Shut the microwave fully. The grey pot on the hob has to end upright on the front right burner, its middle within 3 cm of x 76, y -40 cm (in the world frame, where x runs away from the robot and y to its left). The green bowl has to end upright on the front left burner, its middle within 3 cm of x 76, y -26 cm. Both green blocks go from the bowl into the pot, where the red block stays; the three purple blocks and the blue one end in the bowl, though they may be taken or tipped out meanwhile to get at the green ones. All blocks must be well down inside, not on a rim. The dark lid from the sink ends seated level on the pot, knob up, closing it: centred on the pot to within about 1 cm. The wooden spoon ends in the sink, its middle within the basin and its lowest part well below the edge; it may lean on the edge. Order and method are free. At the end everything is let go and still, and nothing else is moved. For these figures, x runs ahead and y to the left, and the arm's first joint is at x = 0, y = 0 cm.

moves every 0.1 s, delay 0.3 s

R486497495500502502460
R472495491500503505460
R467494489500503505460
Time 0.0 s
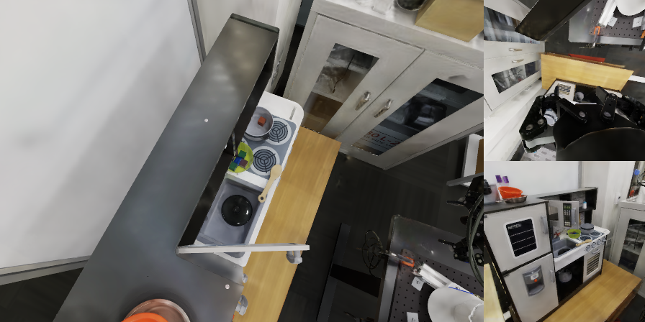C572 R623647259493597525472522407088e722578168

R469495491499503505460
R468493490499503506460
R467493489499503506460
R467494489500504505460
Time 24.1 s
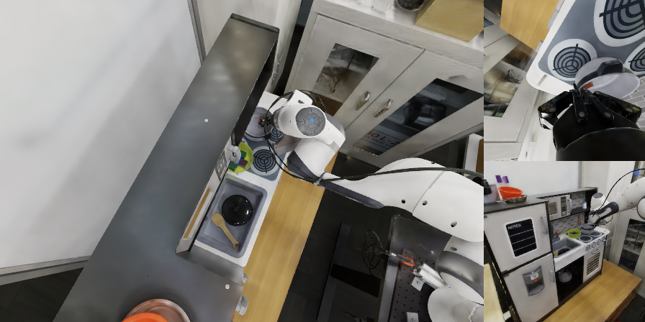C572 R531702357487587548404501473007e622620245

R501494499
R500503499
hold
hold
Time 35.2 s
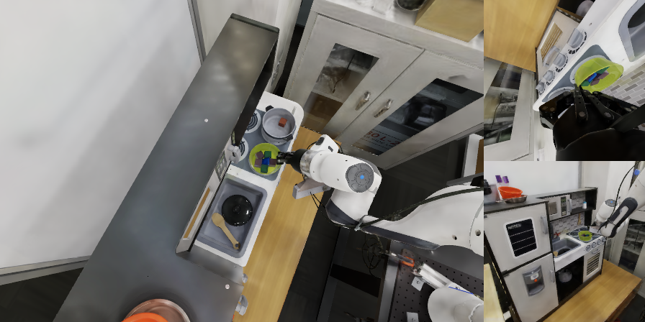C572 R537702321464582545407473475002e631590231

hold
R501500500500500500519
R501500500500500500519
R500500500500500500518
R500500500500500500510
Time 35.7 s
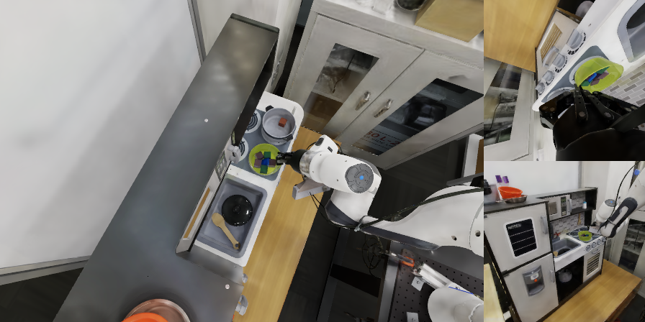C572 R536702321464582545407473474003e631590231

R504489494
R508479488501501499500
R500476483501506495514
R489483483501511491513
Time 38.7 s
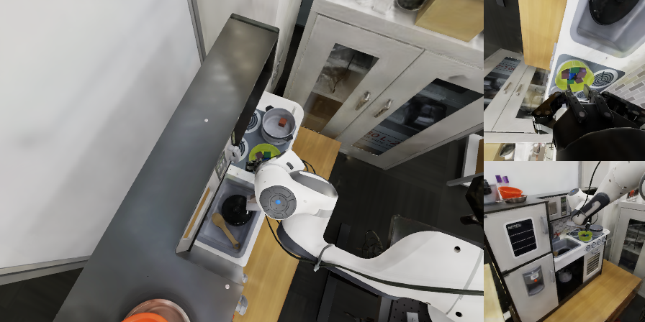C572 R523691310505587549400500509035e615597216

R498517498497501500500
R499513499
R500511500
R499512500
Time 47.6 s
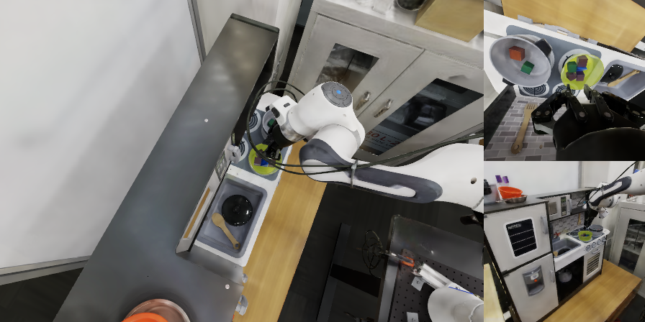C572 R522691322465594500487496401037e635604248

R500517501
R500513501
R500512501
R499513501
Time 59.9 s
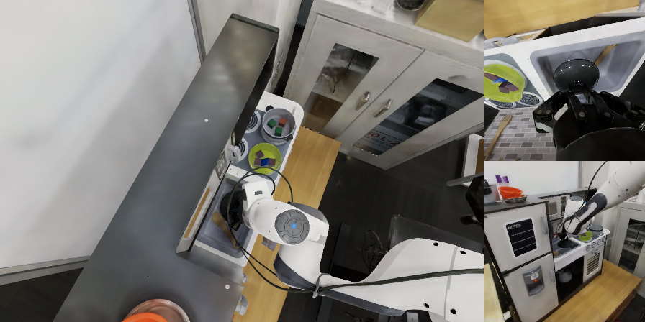C572 R497702275465591523446501416030e617596218

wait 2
R504486503
R508472506
R515468514
R517476519
R516491526
R515496527
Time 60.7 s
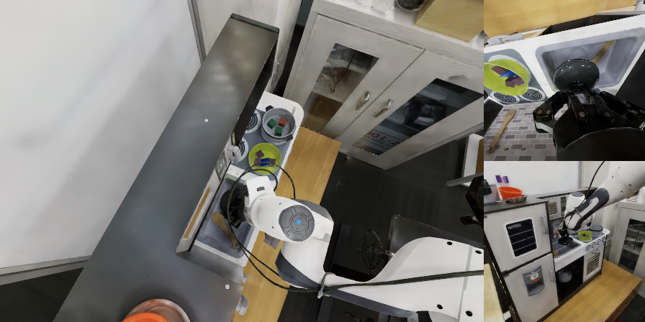C572 R498694277465591523446500416030e620593219

R515497527
R514496527
R514496527
R514496528
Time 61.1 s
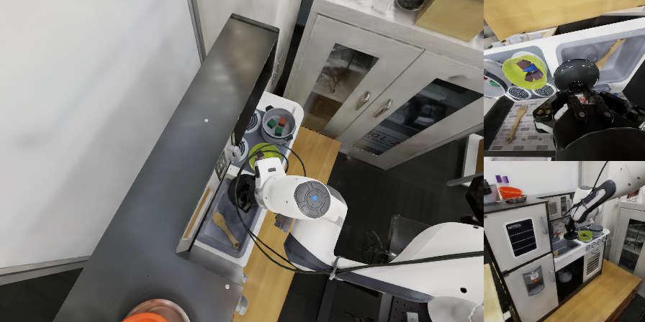C572 R505689288465591523446501416030e625590222

R514497528
R514497528
R513497528
R513497528
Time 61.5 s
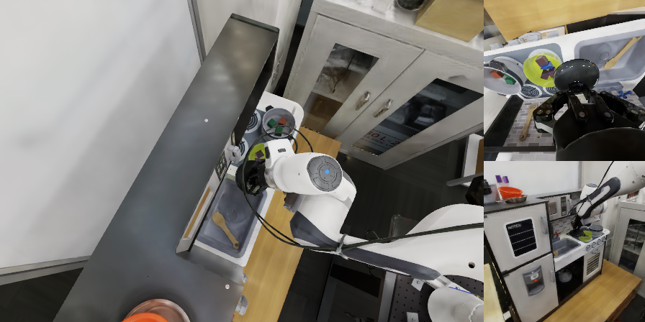C572 R511688300465591523446501416030e627590227

R513497528
R513497527
R507498515
R505499513
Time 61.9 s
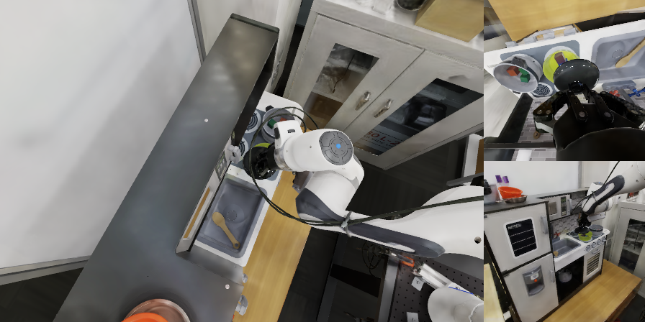C572 R517686312465591523446501416030e630591231

R505499514
R509499519
R506499512
R502499506
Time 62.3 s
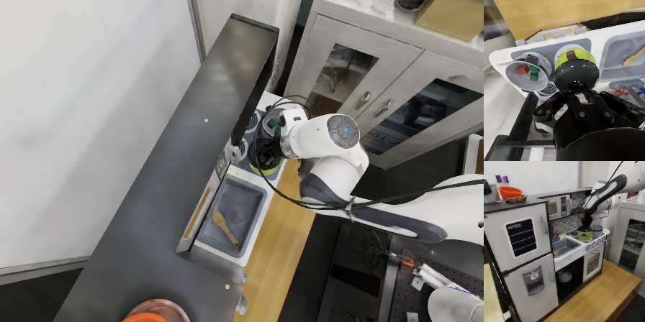C572 R521685320465591523446500416030e631592234

R502499506
R505500509
R504500508
R502500506
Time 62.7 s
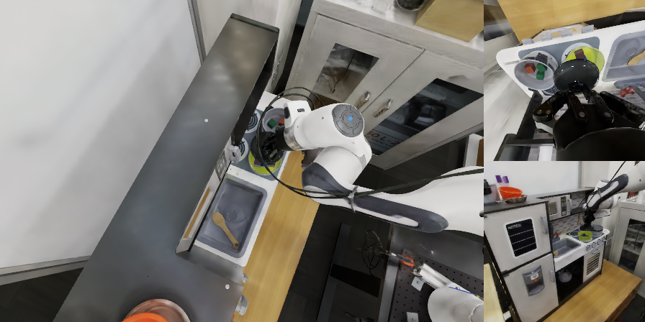C572 R523684325465591523446500416030e632593236

R502499506
R503500506
R502500504
hold
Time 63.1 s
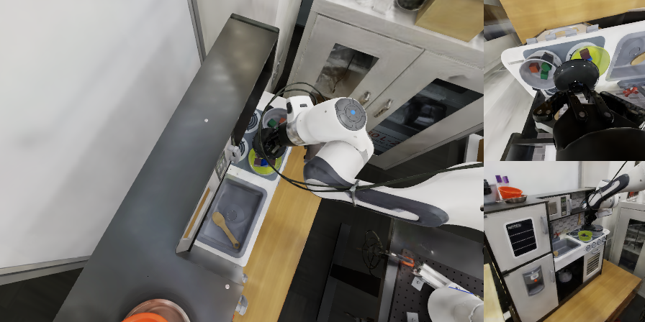C572 R525684328465591523446500416030e633594238

hold
hold
hold
hold
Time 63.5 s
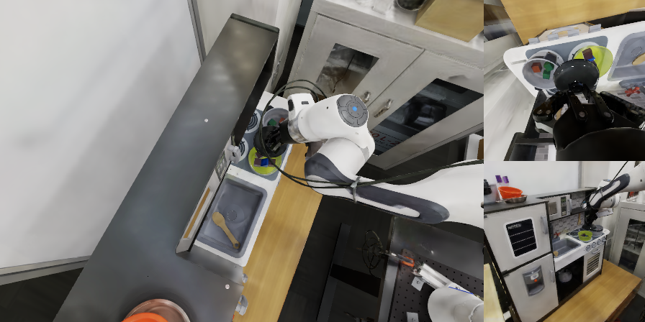C572 R526684329465591523446500416030e633595239

R505501513
R510501525
R514502534
R513502532
R505500516
R505500515
R506500516
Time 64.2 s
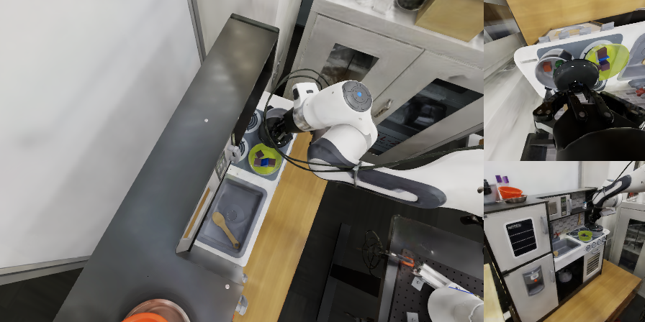C572 R531685340465591523446500416030e634598242

R509501521
R505501513
R500504505
R500507505
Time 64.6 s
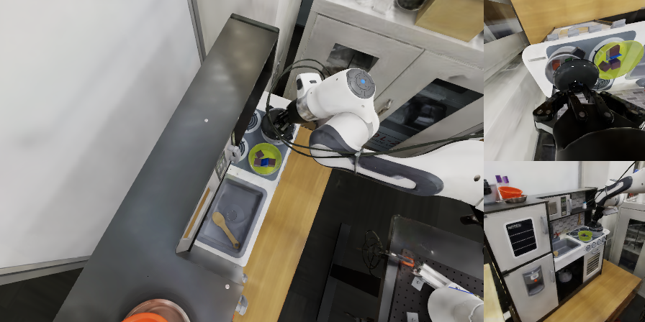C572 R534685347465591523446500416030e634602246

R503509508
R503506507
R501503504
R500504502
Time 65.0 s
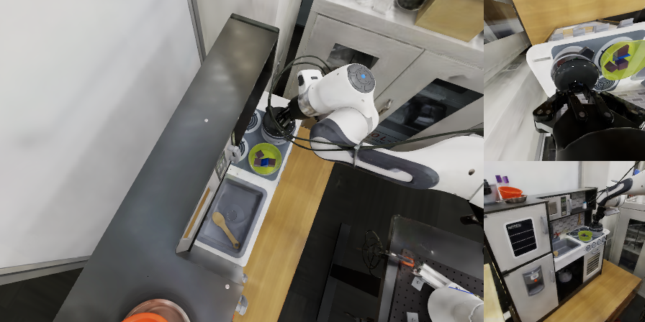C572 R535687351465591522446500416030e634605248

R500507501
R500507500
R499504500
hold
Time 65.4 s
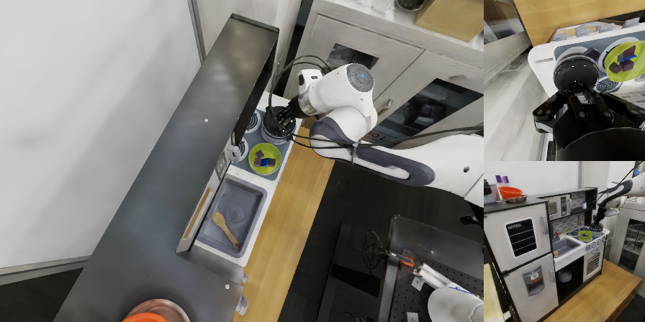C572 R536689352465591522446500416030e634607249

hold
hold
hold
R500501500500500501530
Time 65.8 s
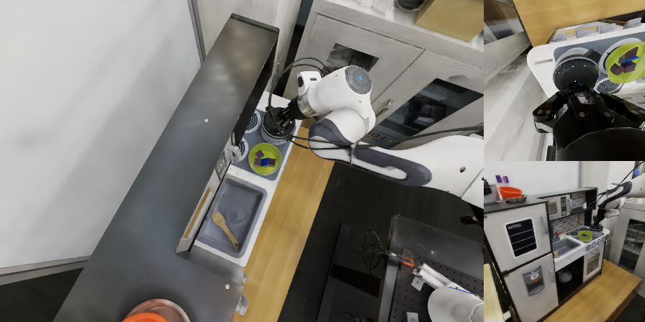C572 R535691352465591522446500416030e634608249

R500500500500500500530
R501500500500500500530
R501500500500500500529
R502485499500500500521
R504471498500500500512
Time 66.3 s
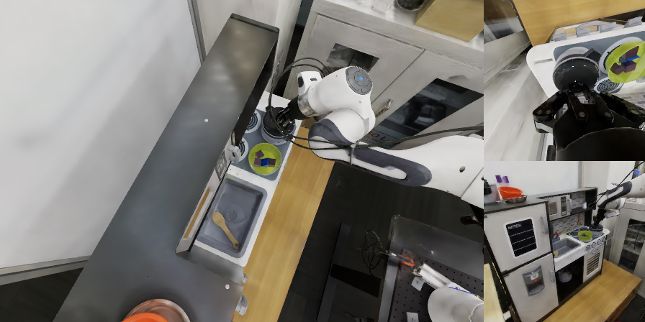C572 R535691352465591523446500416034e634607249

R511459492499500500532
R517459488499500500528
R522470485500500500528
R523479483500500500522
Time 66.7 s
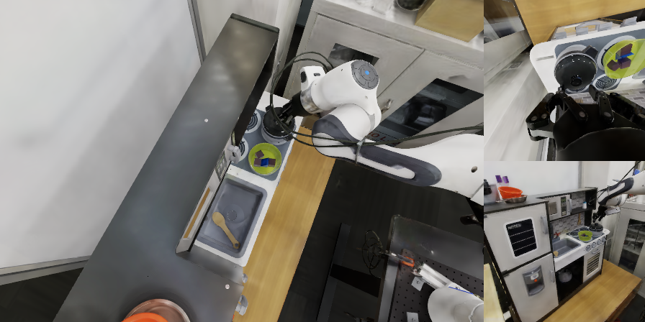C572 R536683352464591523446500416060e636603248

R522485483500500500513
R522483484500500500505
R522482484
R522482483
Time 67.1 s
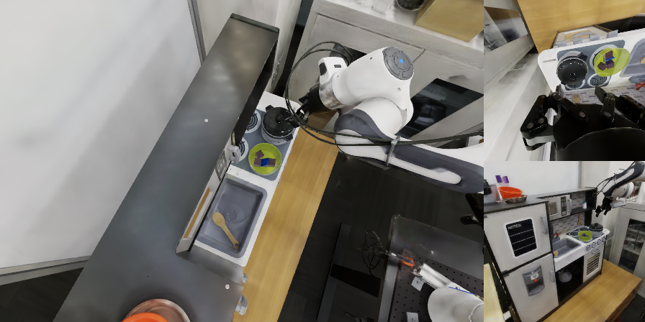C572 R545670346465591523446500416086e643590241

R521484485
R520484486
R511491491
R503498496
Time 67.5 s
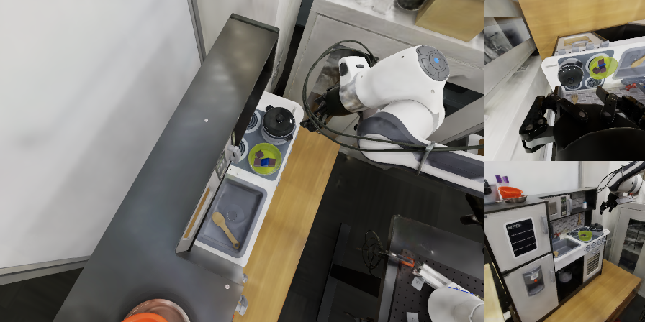C572 R554663340465591523446500416088e649581234

R498503500
R499501502
hold
hold
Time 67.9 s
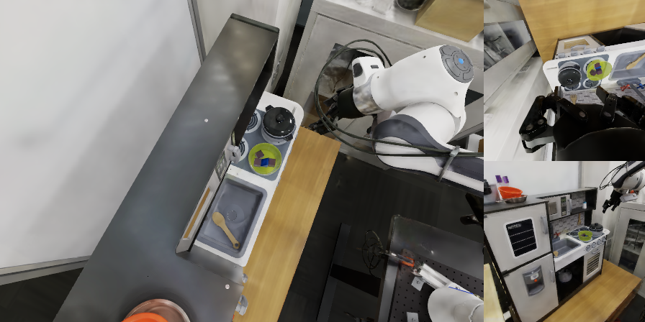C572 R558660337465591523446500416088e653576230

hold
hold
hold
hold
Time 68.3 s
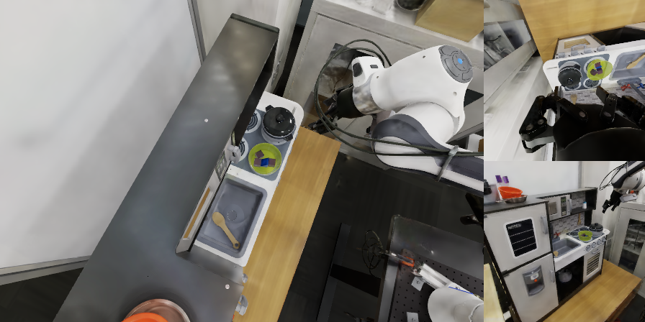C572 R558660337465591523446500416088e652577231

hold
hold
hold
hold
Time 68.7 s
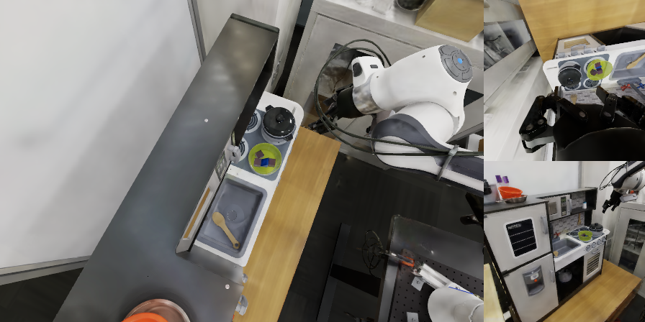C572 R558660337465591523446500416088e652577231

hold
hold
hold
hold
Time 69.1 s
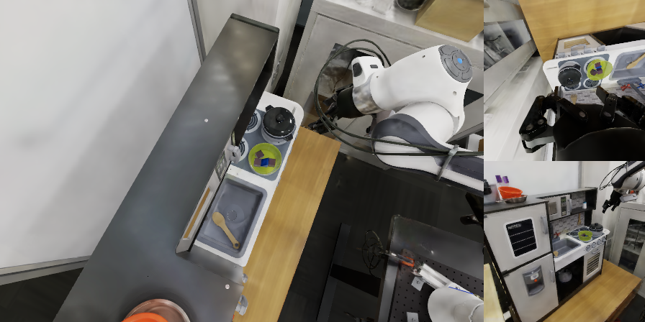C572 R558660337465591523446500416088e652577231

hold
hold
hold
hold
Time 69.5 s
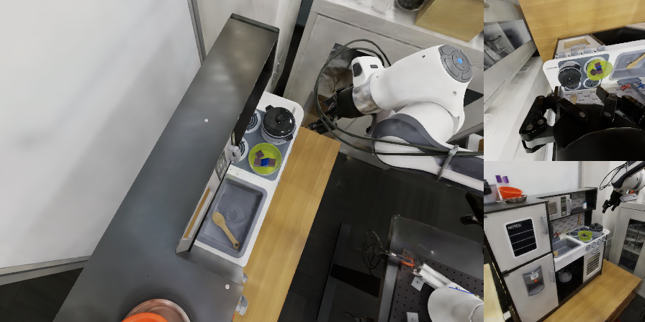C572 R558660337465591523446500416088e652577231

done
